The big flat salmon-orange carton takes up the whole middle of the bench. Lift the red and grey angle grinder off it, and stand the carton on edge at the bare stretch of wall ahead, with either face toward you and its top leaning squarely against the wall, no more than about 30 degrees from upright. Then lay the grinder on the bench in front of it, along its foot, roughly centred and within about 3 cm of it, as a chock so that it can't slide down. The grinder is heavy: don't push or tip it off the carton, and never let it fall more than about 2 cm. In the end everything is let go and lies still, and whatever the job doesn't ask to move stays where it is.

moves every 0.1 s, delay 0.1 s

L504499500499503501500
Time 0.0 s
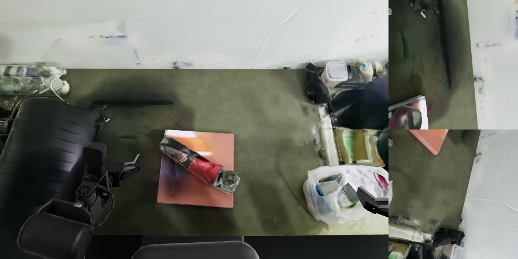C570 R608652274469559575592501538107e592666183 L447684301517559579598498481107e426676189

L507497499498506502500
L515492500496512503500
L521489499494517505500
L526484501493522507500e425476566
L523486500490524509500e414458580
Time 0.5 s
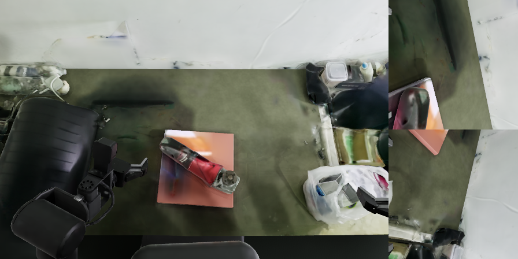C570 R608652274469559575592501538107e592666183 L455682300529565571593500463107e417675201

L528482498487529510500e418445596
L531477497486534512500e426432607
L530476496485536514500e442423610
L525477498486535515500e461418604
L522482501490532514500e480423583
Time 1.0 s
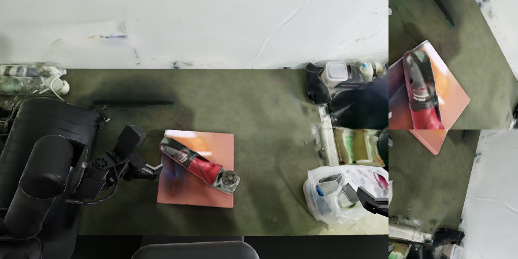C570 R608652274469559575592501538107e592666183 L471676297546578543568500427107e395658233

L524488501493531512500e495434565
L523493502498529509500
L523497500500528507500
L527499495500530506500e507461528
L529500495501532506500e507453528
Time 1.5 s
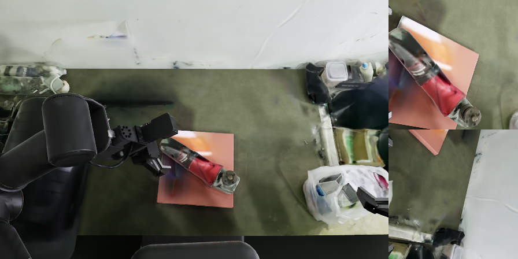C570 R608652274469559575592501538107e592666183 L484673296547587512524500403107e394633260

L524502496502531507500
L522504496501529507500
L523504497500528507500
L523504498501527506500
L520503499501524505500
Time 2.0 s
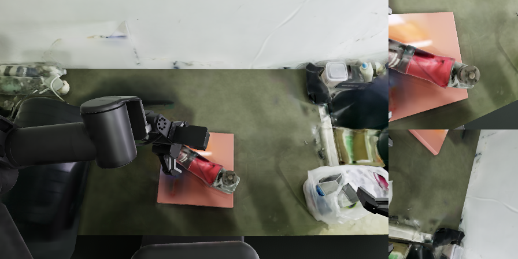C570 R608652274469559575592501538107e592666183 L498673293539591489470501405107e401616272

L517503500500521505500
L512502501500515503500
L508501501500509502500
L503501501500504501500
L502500501
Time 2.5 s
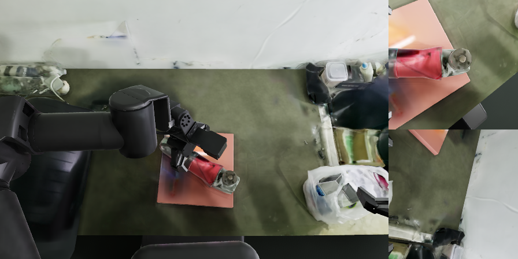C570 R608652274469559575592501538107e592666183 L504674292530593479445499417107e410611277

hold
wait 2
L501506500
L501513500
L503527499500499501500
L504538499
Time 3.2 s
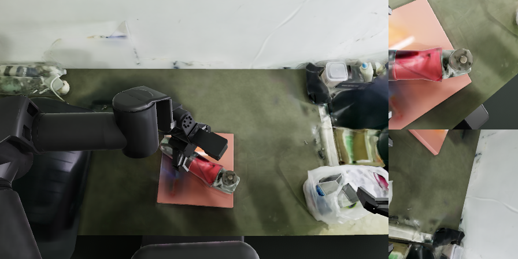C570 R608652274469559575592501538107e592666183 L505678293529594480444500417107e411613278

L503545497
L502547497
L501545497499499500489
L500541497499499500489
L499532497499500501490
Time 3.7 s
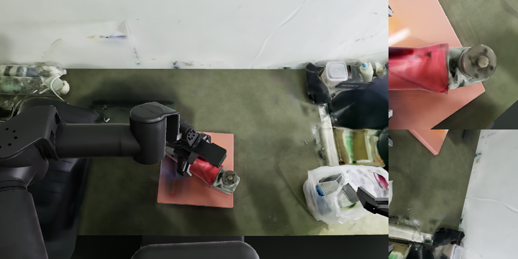C570 R608652274469559575592501538107e592666183 L506698293529594481445500416101e414622278

L500525497e503518496
L501516499e501514496
L501510497
L501504499500499499460
L501502499500499499460
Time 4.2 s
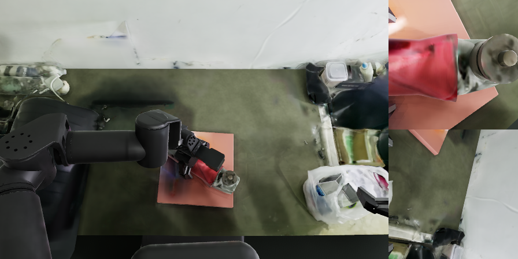C570 R608652274469559575592501538107e592666183 L506707292528594481445499416091e415628277

L500501499500500500460
L500499502501500499460
L500499503501500499460
L500500503501500500460
L501500502501499500460
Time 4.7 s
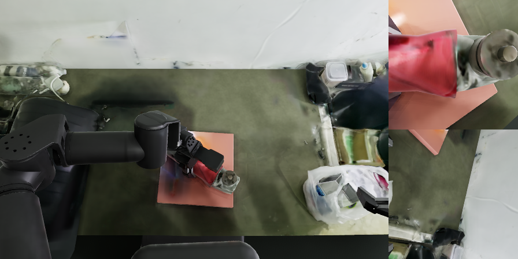C570 R608652274469559575592501538107e592666183 L506708291529594479445498417066e415629276

L500500503
L500500502
L501500502
L501500502
L500500502
L500500502
L501500502
L501500502
L500497503
L500494503
L500488505
L500482508
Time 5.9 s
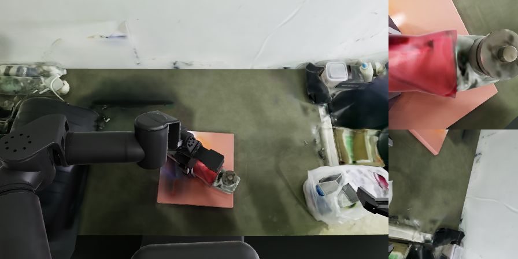C570 R608652274469559575592501538107e592666183 L506707291528594480445498416066e415628276

L501481521501494499490
L505482533502490498490
L505486548502486498490
L506490554501484498490
L505492557502482498490
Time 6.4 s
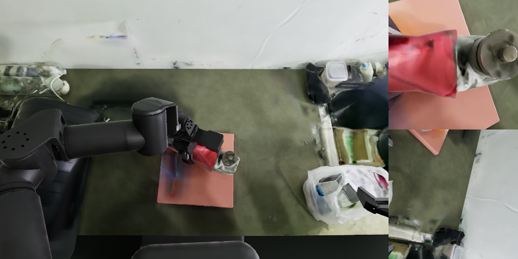C570 R608652274469559575592501538107e592666183 L505703305530594484460498408066e417627278

L505493557501482498490
L506492556501483497490
L506492557501483497490e528507506
L506496550501485498490e529508505
L507500543501487498490
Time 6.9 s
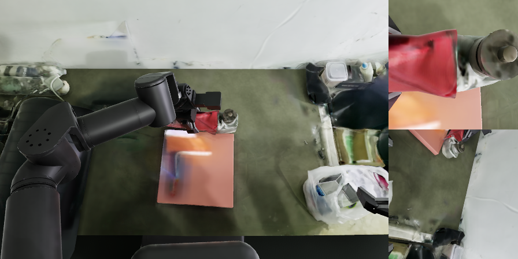C570 R608652274469559575592501538107e592666183 L505704333534594496490499400066e428630280

L507505528501493498490
L507508520501497498490
L506508511
L506505506
L506501503
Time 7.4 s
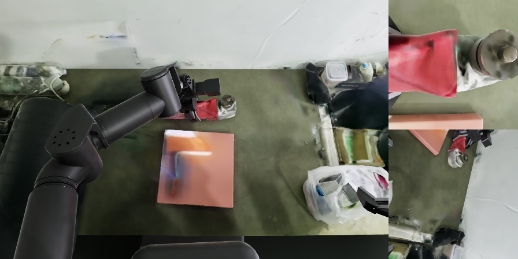C570 R608652274469559575592501538107e592666183 L505711344534594500501499400066e438633281

L507499502
L507496502
L507495502
L507495502
L507494502
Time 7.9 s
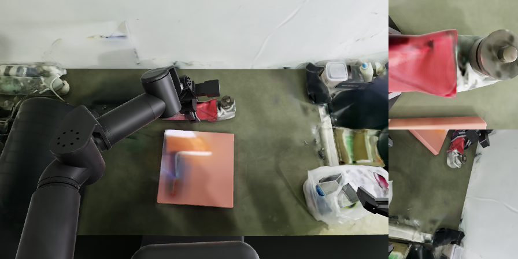C570 R608652274469559575592501538107e592666183 L505713344534594499501499400066e439634280

L507494502
L507494502
L507494502
L507494501
L505495501
L503496502
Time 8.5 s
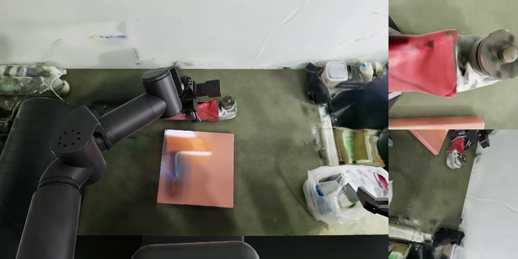C570 R608652274469559575592501538107e592666183 L506712344535594499500499400066e440634280

L502496502
L501497501
L500498501
hold
hold
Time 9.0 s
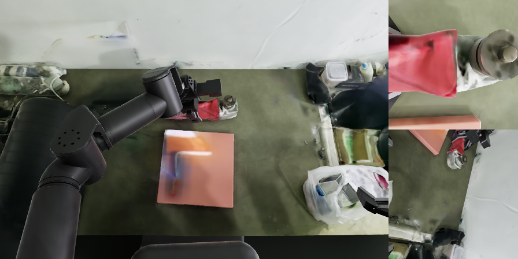C570 R608652274469559575592501538107e592666183 L507711344535594500500499400066e440634280

hold
L500502500
L500505500
L500507500
L500509499
L501510498
L500510497
L500500500
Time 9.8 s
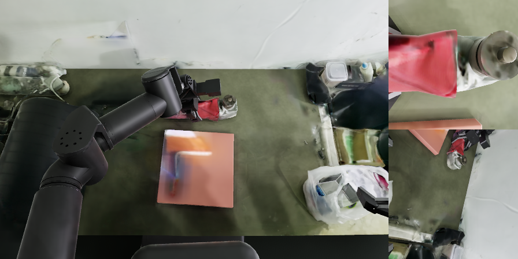C570 R608652274469559575592501538107e592666183 L507712345536593500500500400066e440634280

hold
hold
hold
L500501500500500500523
L500501500500500500523
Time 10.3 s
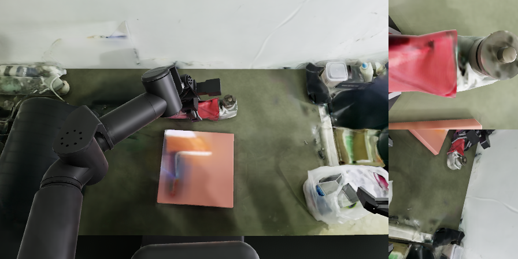C570 R608652274469559575592501538107e592666183 L507712345536593500500500400066e441634280

L500502500500500500520
L496509495499499501506
L496509495
L497506497
L498503499
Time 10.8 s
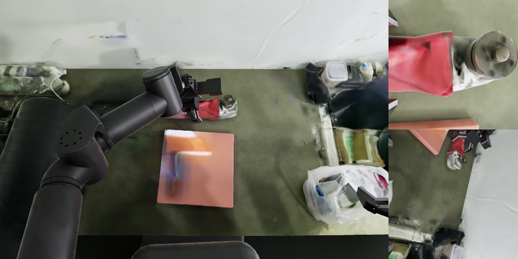C570 R608652274469559575592501538107e592666183 L508712346536593501500501400087e440634280

R496503501499498499492 L498494500
R491505502499496498492 L498487500
R482511504498491496475 L497471500500501500513
R476515506497487495480e507489487 L497460499500501500513
R470519507496485494463e513485485 L491457492501500499515
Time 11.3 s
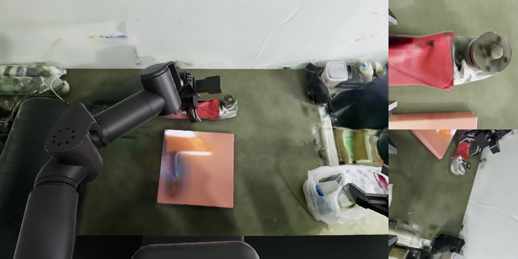C570 R603654276465561571589498546089e592665182 L506705344535593499500499400094e436631281

R469521505495484492474 L487459482501500499508
R465523506495483493460 L477471471501500500505
R465522507495483493472 L474480463501502499500
R465522507495482493461 L467493458
R466522507495482493474 L466501456501502498500
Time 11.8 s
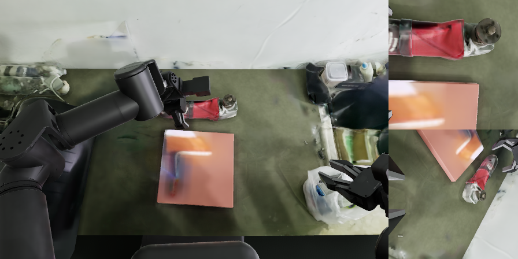C570 R587665280455571554572493569034e600659180 L495691332536593500500500400106e417626277

R467525507495483493477 L465507454500503498500e451510466
R466526507495483493489 L464510454499503498500
R465527507495483493489 L464511454499502498500
R466528508496483493500 L464511455500502497500
R466530507496482493500 L467510458500502498500
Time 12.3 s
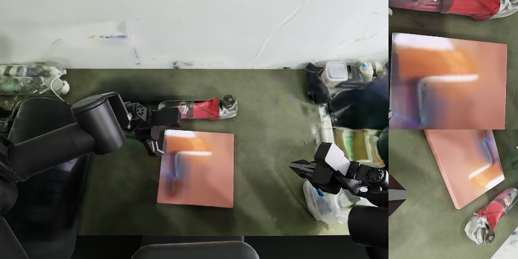C570 R571677284452581534548493587000e611652190 L476695310540592498496500400106e393628261

R467530507496482493500 L469509461499502499500
R467530508495483493500 L478507472
R467530508495483493500 L484505481500501499500
R470527508496484494500 L494502490
R472524508497485494500 L497501496
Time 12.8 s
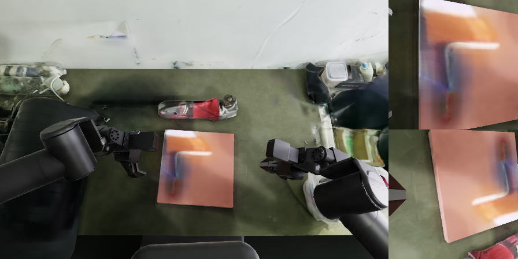C570 R555693288455588512520497598000e618648210 L464698297542591496493499400106e381626247

R479517506498489496500
R485510505499493497500
R493504503500497499500
R497501501
hold
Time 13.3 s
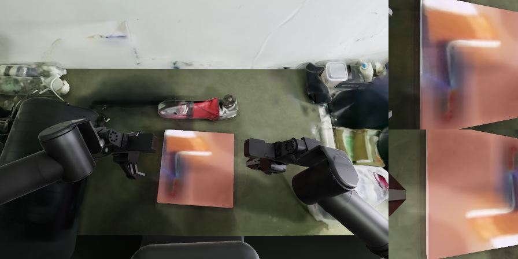C570 R548699291459591504507499600000e616649222 L464698296542591496493499400106e380625246

hold
hold
R497503500 L502505500
R496506499 L504510500
R492512498 L508521498
R490516498 L510528497
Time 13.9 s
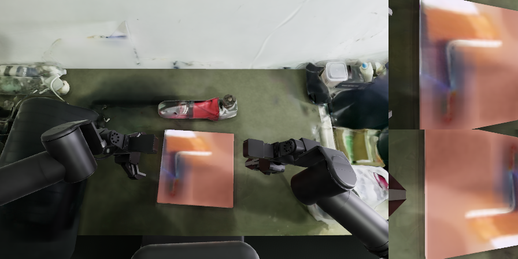C570 R547701291459591504507499600000e615650222 L465701296542591497493500400106e381627247

R488520497499499500500 L510532496
R489522498 L510532497
R490522499 L509528498
R492520499 L509523497
R492514499 L509515499
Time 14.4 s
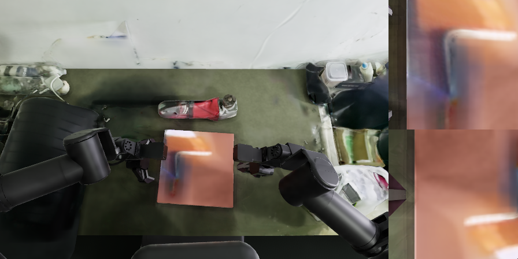C570 R542711290459591503506499600000e611655222 L470715295542591497493500400106e385633249

R491509499 L510510499
R490504500 L509505500
R491501501 L508502499
R493500500 L506500500
R493499499 L507499499
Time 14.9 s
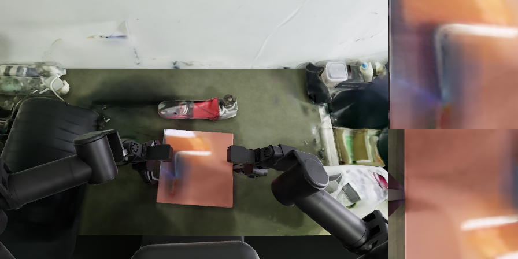C570 R539714291459591503506499600000e609657223 L473719295541591497494500400106e388636251

R494499499 L507499499
R495499499 L507498499
R495499498 L507498499
R495499498 L507498499
R495499498 L507498499
R495499498 L507498499
R495499498 L507498499
R495499498 L507498499
R494496499 L508495499
R494493499 L508492499
R494484500503499501500 L508482501503500499500
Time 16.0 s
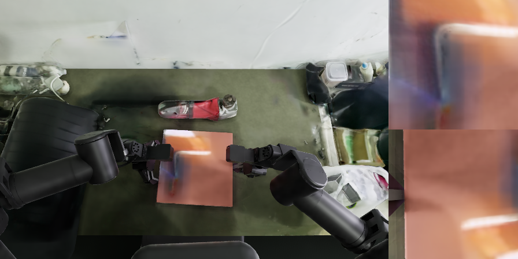C570 R538714291460592504507499600000e609657223 L472719295540592497494499400107e388636251

R494476501506498501500 L509472503506500498500
R494464504511498501500 L510460508512501497500
R494457506515498501500 L509453512516502497500
R494452513520498501500 L509446520521502498500
R494450519522498501500 L509443526524501498500
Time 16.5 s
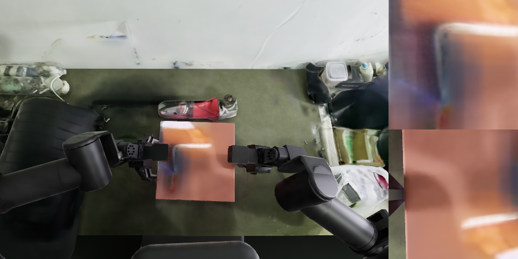C570 R538698295461590521506480598000e611654223 L472704299540590514496517402107e384631249

R494449526523498501500 L509442533525501497500
R493450531524497501500 L508442537525501498500
R492449535524497500500 L508442540525501498500
R493449536524497500500 L508442540525501498500e500498502
R491452540524496501500 L507446544525501498500e503501504
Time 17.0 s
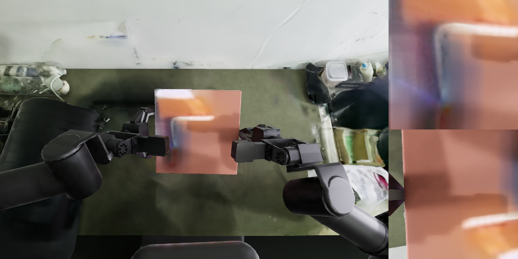C570 R539673313463574556504441581000e613652225 L473678318541575551499557418107e381626248

R492459542523496501500 L508451545523501498500
R493468548522497501500 L509461550522501499500
R492473554522497501500 L510465555523501499500
R491482559520497500500 L509475560522501499500
R491488561519497500500 L509481562520501500500
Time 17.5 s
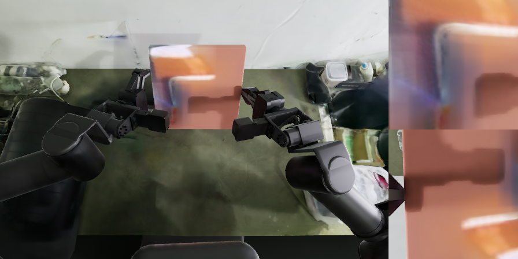C570 R539655340462545580502413550000e610653231 L473658345540547578501585448107e385627252

R490497560517497501500 L509490561518501500500
R490503559515497501500 L510496559516502499500e528518523
R488515553511497500500 L510510553512502499500e530520522
R488523547509497500500 L510520548509502499500
R487533535505498500500 L511530536505502500500
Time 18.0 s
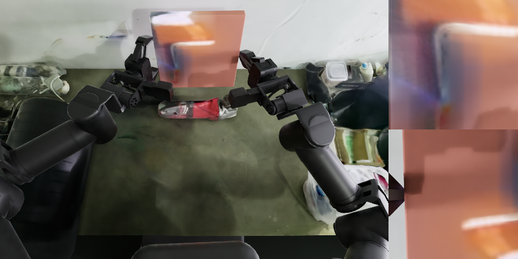C570 R539656371461522589501403524000e599656244 L473658375539523589501597474107e396634262

R488539526502498500500 L511536527503502500500
R487538515501497501500 L512535516
R488534507500497500500 L512532508
R488524502 L513522503
R488516500 L513515501
